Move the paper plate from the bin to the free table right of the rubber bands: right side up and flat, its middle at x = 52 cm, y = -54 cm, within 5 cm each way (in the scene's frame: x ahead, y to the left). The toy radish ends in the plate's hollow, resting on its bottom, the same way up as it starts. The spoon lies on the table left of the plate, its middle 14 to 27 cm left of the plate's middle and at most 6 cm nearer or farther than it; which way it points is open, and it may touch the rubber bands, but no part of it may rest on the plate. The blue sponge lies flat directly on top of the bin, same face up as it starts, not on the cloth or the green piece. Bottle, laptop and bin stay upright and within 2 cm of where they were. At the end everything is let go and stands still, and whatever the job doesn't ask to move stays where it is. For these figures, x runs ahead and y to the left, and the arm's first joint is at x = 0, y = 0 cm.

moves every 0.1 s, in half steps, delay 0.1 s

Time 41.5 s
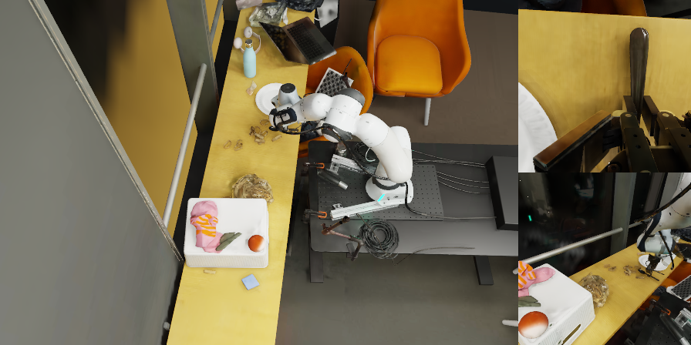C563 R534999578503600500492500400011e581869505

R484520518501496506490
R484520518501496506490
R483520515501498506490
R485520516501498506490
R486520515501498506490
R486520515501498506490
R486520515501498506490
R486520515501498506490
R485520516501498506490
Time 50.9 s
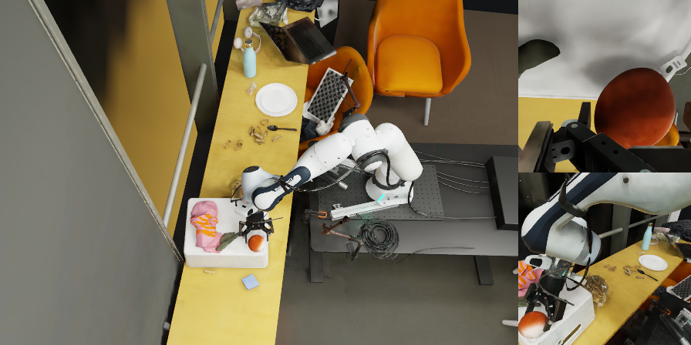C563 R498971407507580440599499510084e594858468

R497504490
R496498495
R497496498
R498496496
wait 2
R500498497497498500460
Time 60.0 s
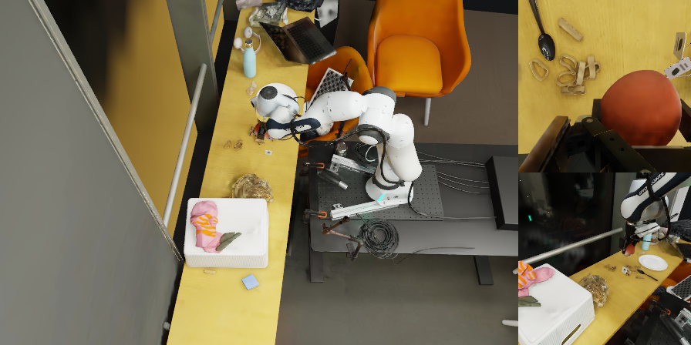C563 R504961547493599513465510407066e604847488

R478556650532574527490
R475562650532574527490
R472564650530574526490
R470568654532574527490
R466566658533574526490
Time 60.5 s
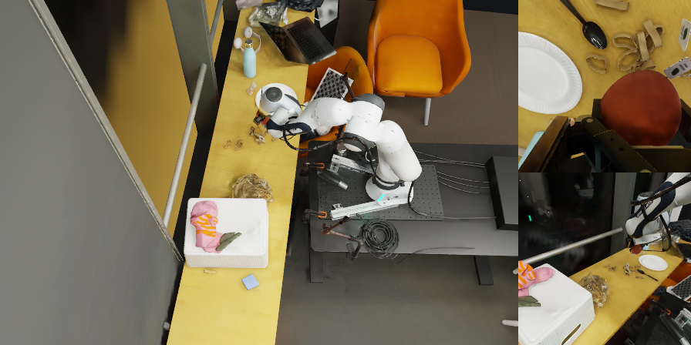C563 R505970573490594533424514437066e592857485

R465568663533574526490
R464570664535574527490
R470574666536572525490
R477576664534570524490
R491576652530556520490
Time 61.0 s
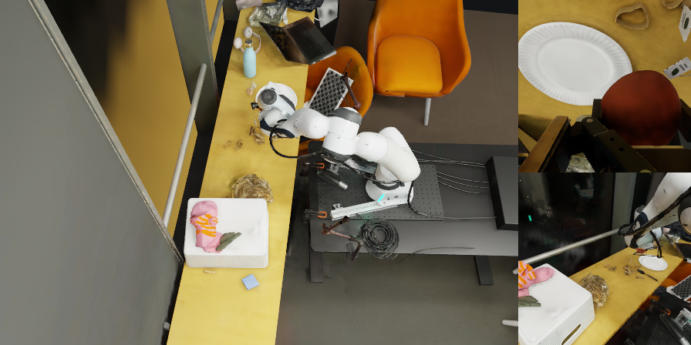C563 R505979600497585553402507483066e576876484

R505576638523544516490
R531576620515526509490
R550574609509512505490
R556574594505504504490
R556578578
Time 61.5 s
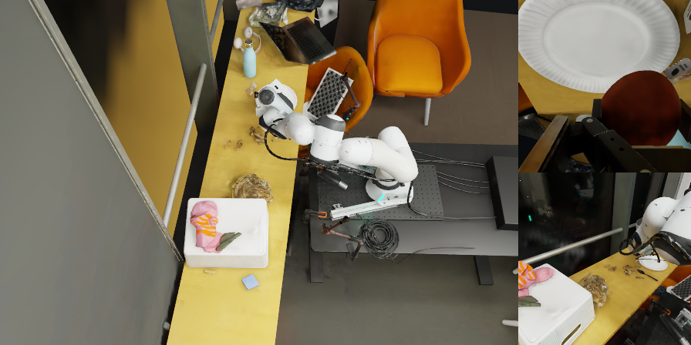C563 R514990621505579562400502505066e568893491

R546586561
R539590551499494502490
R531592539499492502490
R524592534499492502490
R515580527499492502490
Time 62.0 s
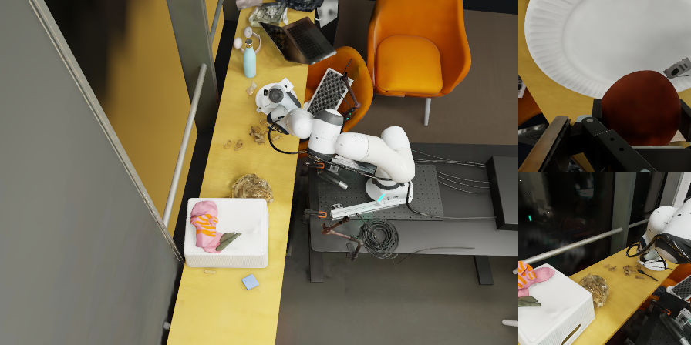C563 R524999629505579562400501506066e567897499

R506570522499494502490
R498558519499494502490
R493552515499494502490
R490542513499492502490
R491536511499494502490
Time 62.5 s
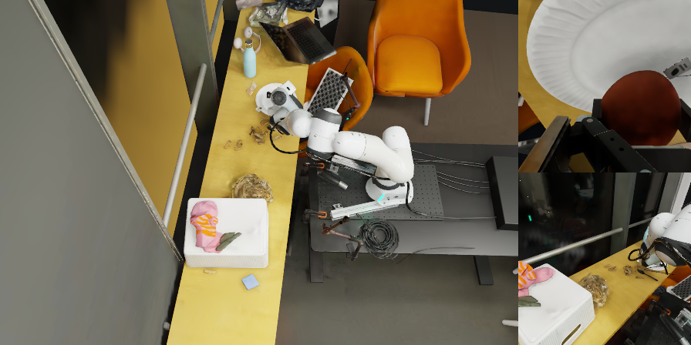C563 R527999632505578562400501506065e566901503

R491530511499494502490
R491528508497494500490
R491526508497494500490
R493528510497494500490
R494528508497494500490
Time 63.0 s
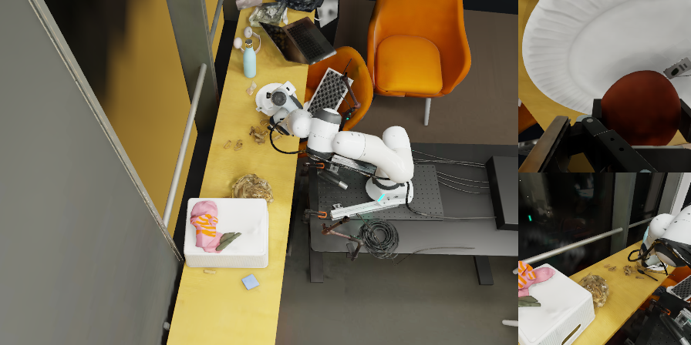C563 R526999632504578562400501505065e566902504

R495528509497494500490
R494528508497494500490
R494528508497494500490
R494528508497494500490
R495528506497494500490
R495528506497494500490
R494526508
R494520508
R494518505
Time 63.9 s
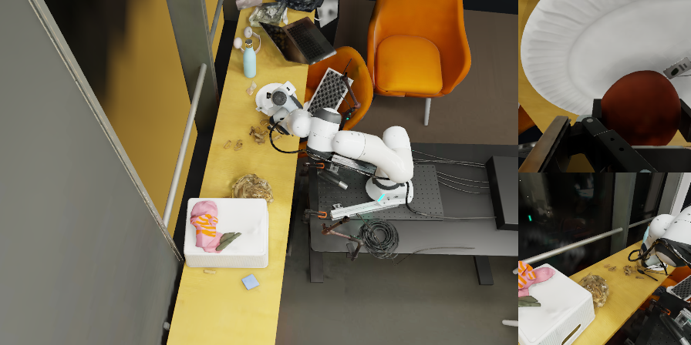C563 R526999633504579561400501505065e566903504

R494518505
R495518504
R495518504
R496518505
R496518505
R496518505
R496516505
R496516505
R496514505
R496512505
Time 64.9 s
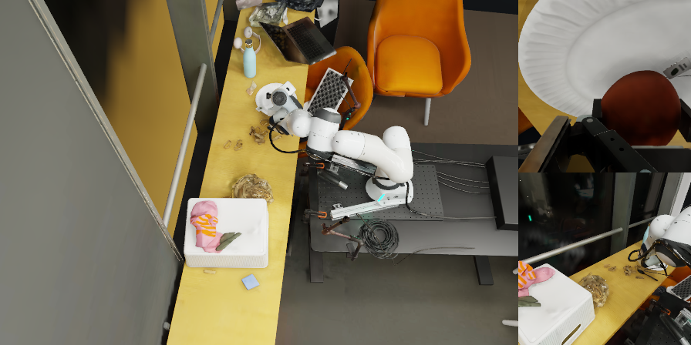C563 R526999633503579561400501504065e566903505

R495512504
R498510503
R498508503
R499506502
R500506500
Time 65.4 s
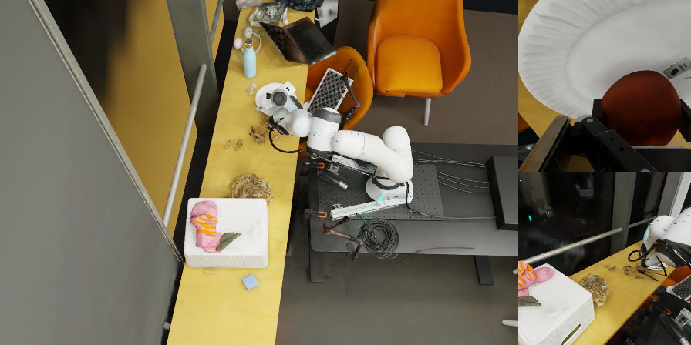C563 R526999633503579561400501503065e566904506

R500506500
R500506500
R500506500
R500506500
R500506500
R500506500
R500506500
R500506500
R500506497500500500519
R500506497500500500519
R500506497500500500519
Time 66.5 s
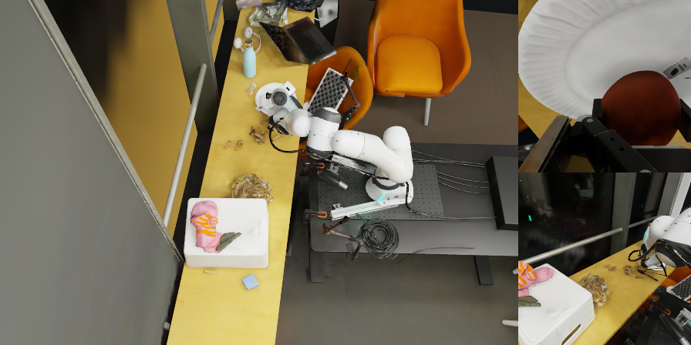C563 R526999633502579561400501503071e566904506

R501502498500500500513
R499494502500500500505
R499490502
R499490502
R500490500
R500490500
R500492500
R500492500
R500492500
R500484493
R500476487
R501460476
R501444463
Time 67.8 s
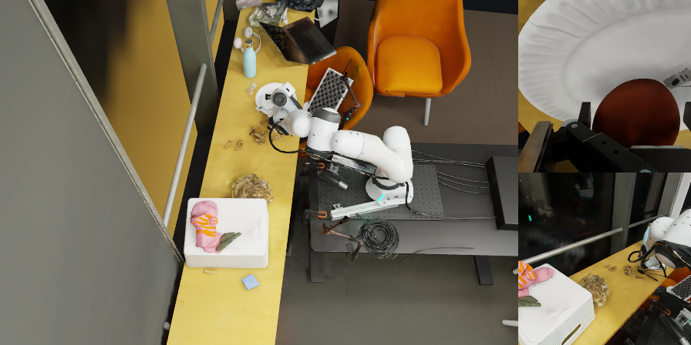C563 R525999633502579561400501502084e566904505

R503426447
R508414431
R515414425
R520420425496504499500
R526438434494506498500
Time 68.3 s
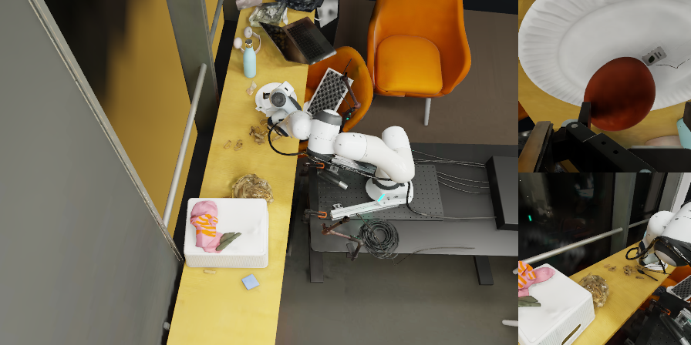C563 R522999627500577563400499500084e566898498

R529452446494506498500
R529468462494506498500
R529478472494506498500
R527486478494506498500
R523486480495504496500
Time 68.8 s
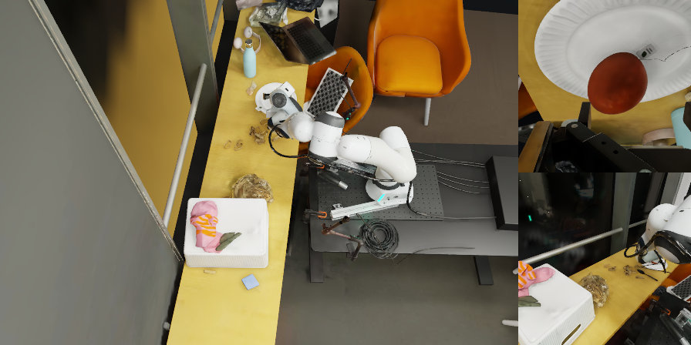C563 R523997623500578563400499501084e567893493

R520486480495504496500
R519486479495504496500
R519486479495504496500
R517484481497504498500
R519484482497504498500
R519484482496504499500
R519484482496504499500
R519484482496504499500
R517484481
R517484481
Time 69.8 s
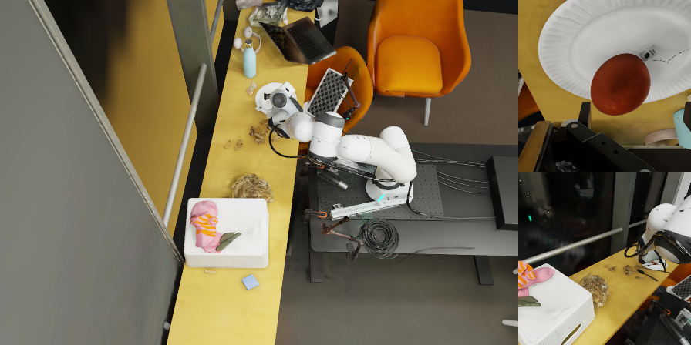C563 R523997622501578563400500502084e567893493

R515486481
R513488483
R512490484
R510492487
R509494489
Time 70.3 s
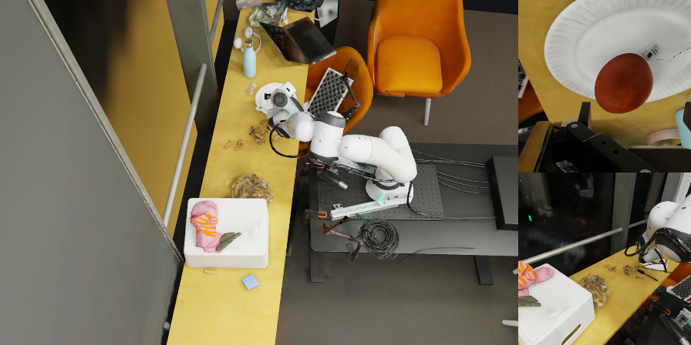C563 R524996621501578562400500502084e568891492

R509494492
R508494493
R506494492
R506494492
R506494492
R506494492
R506494492
R505494494
R504496495
R502498497
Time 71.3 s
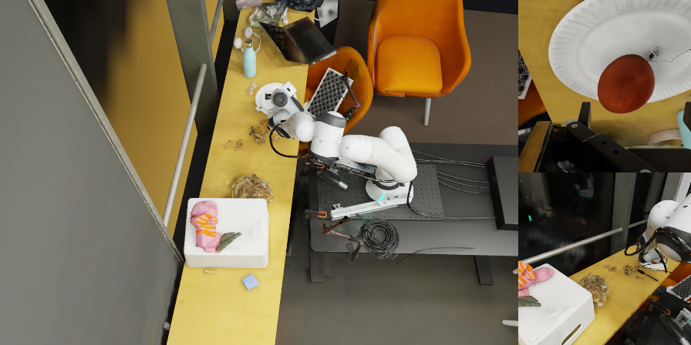C563 R525995620502579561400500503084e568891492

hold
hold
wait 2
R497496490500496500494
R494494478497494500494
R486484446494484505495
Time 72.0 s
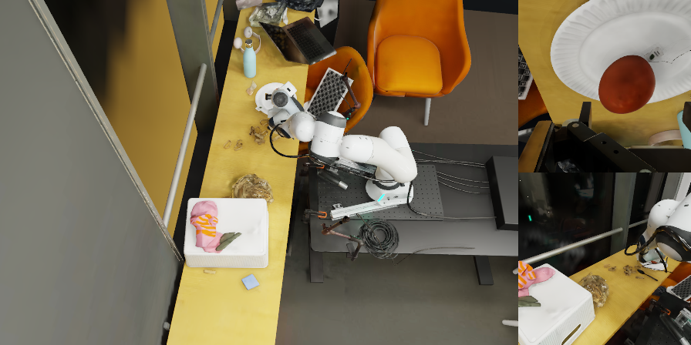C563 R525995619502579561400500502078e569888491

R478476420490478510500
R467466376487466517500
R463456342481458521500
R458448316478452526500
R459438301475448526500
